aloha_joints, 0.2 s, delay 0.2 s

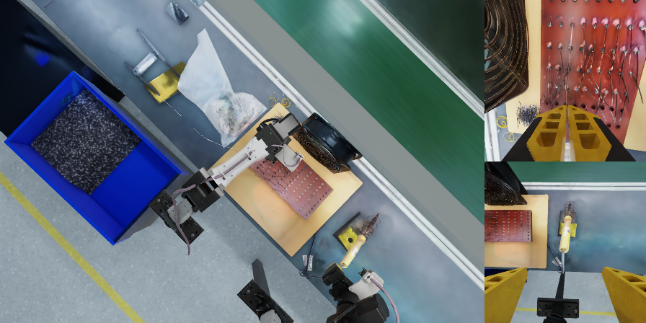R joints -12 78 97 -83 -7 -12, 278 -267 298, 46 3 -89, 3 -100 -1, 94. L joints -7 121 104 -67 14 77, 423 139 90, 7 -25 -97, -99 -10 -4, 0. Camera 254 151 1415, 4 4 -100, 71 -71 0
[-0.118, 2.117, 1.808, -1.170, 0.250, 1.346, 0.00, -0.205, 1.356, 1.701, -1.456, -0.118, -0.205, 1.00]

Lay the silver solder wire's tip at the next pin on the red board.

[-0.132, 2.160, 1.780, -1.156, 0.222, 1.324, 0.00, -0.205, 1.356, 1.701, -1.456, -0.118, -0.205, 1.00]
